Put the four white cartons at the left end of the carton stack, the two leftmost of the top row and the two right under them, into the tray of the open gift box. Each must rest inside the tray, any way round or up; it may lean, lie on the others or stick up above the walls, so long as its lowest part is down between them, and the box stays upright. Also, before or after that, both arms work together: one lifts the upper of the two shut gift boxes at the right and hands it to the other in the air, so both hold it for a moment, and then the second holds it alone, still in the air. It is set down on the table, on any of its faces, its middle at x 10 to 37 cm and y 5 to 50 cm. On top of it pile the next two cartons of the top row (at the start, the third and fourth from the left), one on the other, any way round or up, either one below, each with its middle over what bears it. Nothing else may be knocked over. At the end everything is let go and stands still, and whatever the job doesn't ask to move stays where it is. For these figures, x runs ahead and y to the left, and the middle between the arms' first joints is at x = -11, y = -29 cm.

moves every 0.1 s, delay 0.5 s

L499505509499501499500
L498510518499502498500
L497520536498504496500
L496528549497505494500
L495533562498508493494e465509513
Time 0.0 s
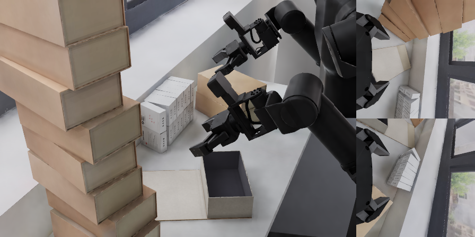C530 R524656602421561499498500600107e639647601 L507656491423559524528499596107e617648460

L494534566497508493494e462508517
L493535565496508492492
L495534569497508492495
L494534567497507493495
L494535567497508493500e461498528
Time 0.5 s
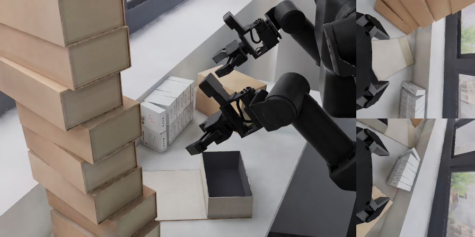C530 R524656602421561499498500600107e639647601 L505667511430567526534500594106e609651466

L492534562496507493495e458495525
L488534556496506494500
L482532543498505496500
L477532529499503498500
L478525514
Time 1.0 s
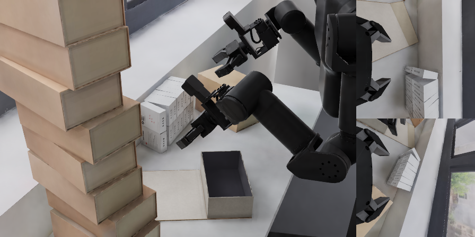C530 R524656602421561499498500600107e639647601 L502686544444577529546500589096e591653479

L484519509
L491509504e484495497
L497502501e491497496
L497500498
hold
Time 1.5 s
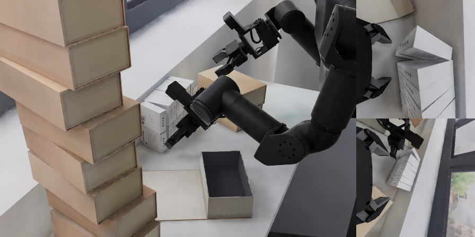C530 R524656602421561499498500600107e639647601 L493703563451582530552500586093e574649488

hold
hold
hold
L497500499
L495500498
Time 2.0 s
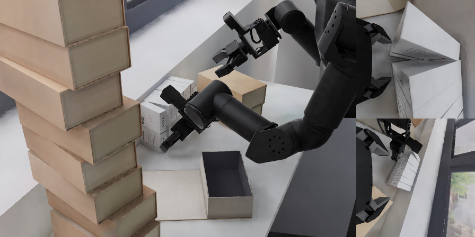C530 R524656602421561499498500600107e639647601 L491705564451582530552500586093e569648487

L495500498
L495500500e486495493
L494500501e483494492
L492500499
L494500502
L494500503
L495499504e487493497
L500500500
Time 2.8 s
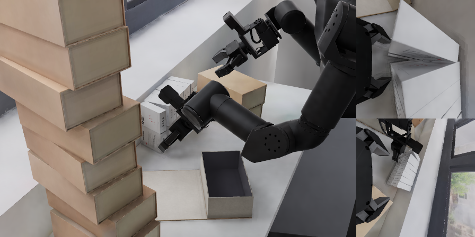C530 R524656602421561499498500600107e639647601 L489705564451582530552499586093e566646486

L500500500500500500500
L501500502
L501499502
hold
hold
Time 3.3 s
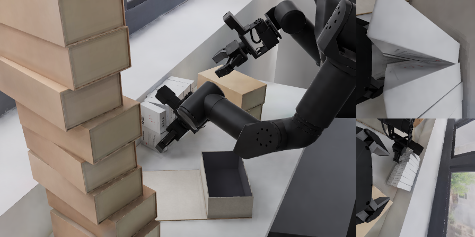C530 R524656602421561499498500600107e639647601 L488706564452582530552499585093e562645485

L498499497
L496499492
L494500487
L493500486e491496484
L493500487e489494484
L490500487
L495500493
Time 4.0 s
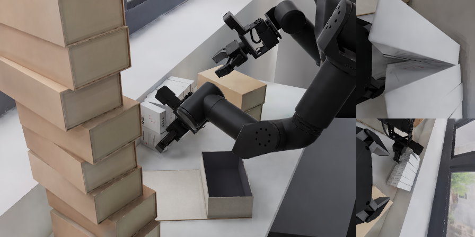C530 R524656602421561499498500600107e639647601 L487706563452582531552499585093e561644483

L499500497
hold
hold
hold
L505497496
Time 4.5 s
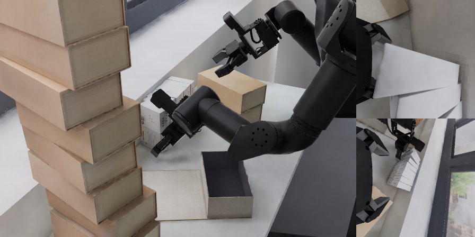C530 R524656602421561499498500600107e639647601 L484706558452582530552499585093e558643478

L510494493
L513480494500502500494
L513466496500505500494
L506452501500507500487e488492490
L503448503500508500490e481488496
L498445505500508502485
L499448504500507502490
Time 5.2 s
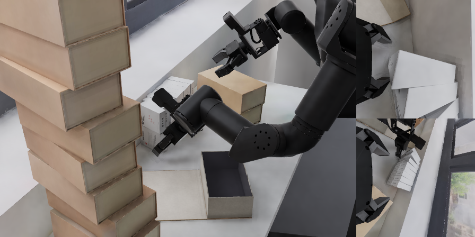C530 R524656602421561499498500600107e639647601 L488702556453583530553499585092e558643475

L497463506500505501492
L495477506501503501500e481485497
L498491503e487489493
L496498498
hold
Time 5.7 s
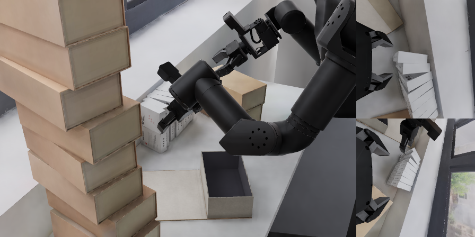C530 R524656602421561499498500600107e639647601 L491678557458583536564500577072e553639473

hold
hold
hold
L496501505
L491502509499499500500
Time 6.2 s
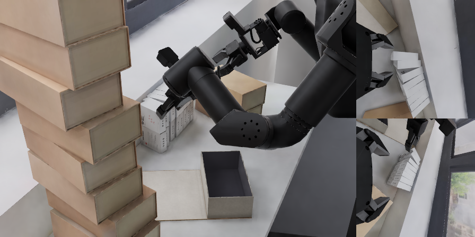C530 R524656602421561499498500600107e639647601 L490672558458583538566499575069e548635474

L487502514
L485503516e482483505
L486503514e482482502
L485503508
L492501505500500500460
L498499503501500500460
L500500501501500500460
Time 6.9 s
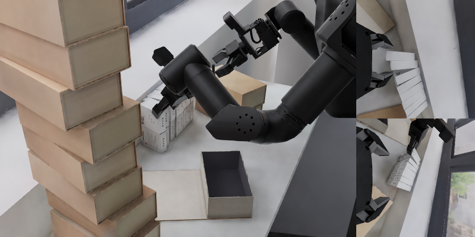C530 R524656602421561499498500600107e639647601 L486673564458583537565499576069e545633476

L500500501500500500460e497497497
L500500500500500500460e497497497
L500500499500500500460
hold
hold
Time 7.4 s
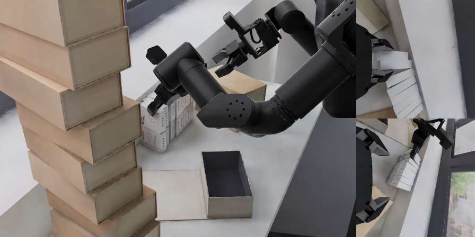C530 R524656602421561499498500600107e639647601 L482674566458583537566500575052e541628477

hold
hold
hold
L504493496
L507487492
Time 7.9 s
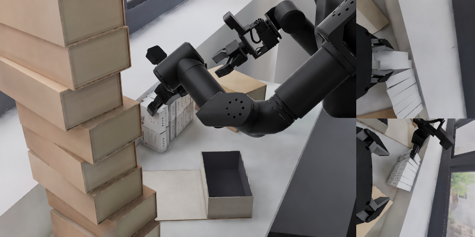C530 R524656602421561499498500600107e639647601 L482674566458583537566500575052e540628477

L518485475
L528486459500498500490
L536494447500497500490
L542499445501496500490e533512442
L545503442500495500490e539507439
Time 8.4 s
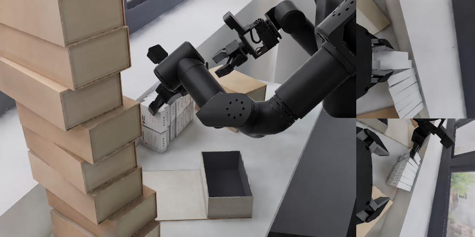C530 R524656602421561499498500600107e639647601 L483671564458583537566500575052e542629472

L545502443500496500490
L545502444500495500490
L544502444500493500490
L544505446500489499490
L542507447499484499490
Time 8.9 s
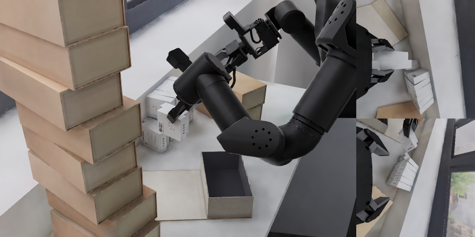C530 R524656602421561499498500600107e639647601 L505667536455583534561500580052e558632447

L541508451499481499490
L540509453500480498490
L532508465500486498490
L524507477499492498490e529482488
L512503490500496499490e518495497
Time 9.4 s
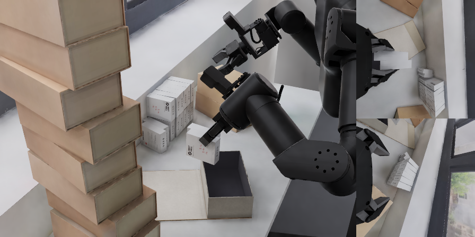C530 R524656602421561499498500600107e639647601 L525668508448582524542500591052e582624422

L505501497
hold
hold
hold
hold
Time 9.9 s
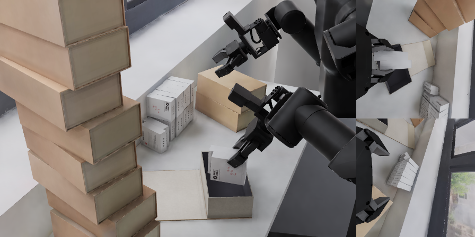C530 R524656602421561499498500600107e639647601 L536671495446583514524500597052e598613412

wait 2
L499508500
L499516500
L501529500
L501536500
L502535500
L502529500
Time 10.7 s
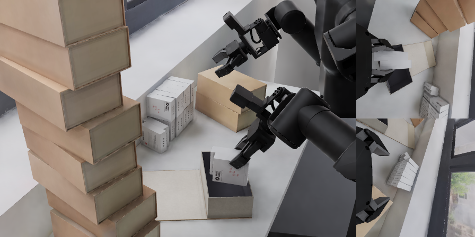C530 R524656602421561499498500600107e639647601 L536672495445582514524500597052e600614412

L501521501
L500516501
L499508501
L499502500
L499500501
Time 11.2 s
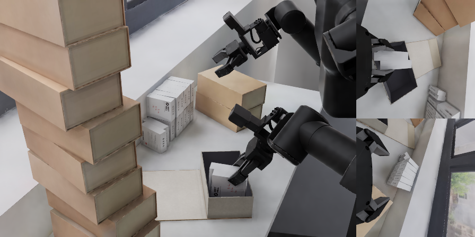C530 R524656602421561499498500600107e639647601 L536688495445583514524500597052e604619415

hold
L499500501500500500514
L500500500500500500514
L500500500500500500512
hold
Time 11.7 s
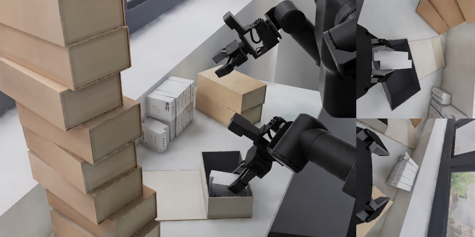C530 R524656602421561499498500600107e639647601 L536691495446583514524500597052e605621417

hold
hold
L501492500
L501484500
L490478514499505500500
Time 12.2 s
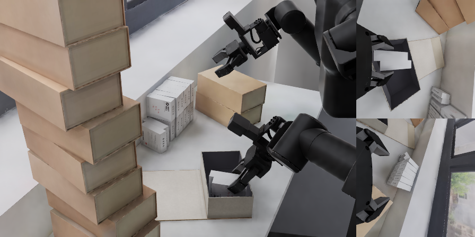C530 R524656602421561499498500600107e639647601 L536691495445583514524500597065e604621417

L481476527499510500500
L465479545501514502500
L459489556501517502500
L455492560501517503500
L456492560501516502500
L457493560501512501500
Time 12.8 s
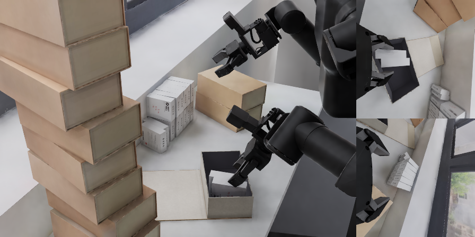C530 R524656602421561499498500600107e639647601 L534684501449584517531500595065e597625421

L457492559501510501500e452512559
L460494558500509501500e455504557
L459495556500507501500
L462505548500505501500
L465513539500503501500
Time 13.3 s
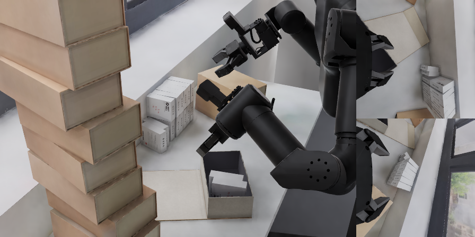C530 R524656602421561499498500600107e639647601 L514681530454583531556500583065e573638442

L476514525
L484510515
L492506506
L498502502
hold
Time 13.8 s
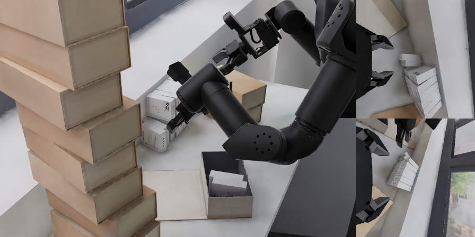C530 R524656602421561499498500600107e639647601 L494683556458583537565499576065e554639465

hold
L494503503
L490508505
L488511508
L487513511
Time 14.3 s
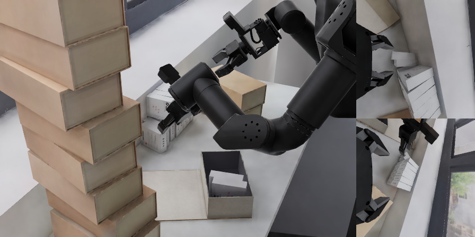C530 R524656602421561499498500600107e639647601 L490686560458583537566500575065e550636472

L489512511
L490511508
L495506504499500500460e492493503
L498501501499500500460e493494499
L498500498499500500460
L498500498500500500460
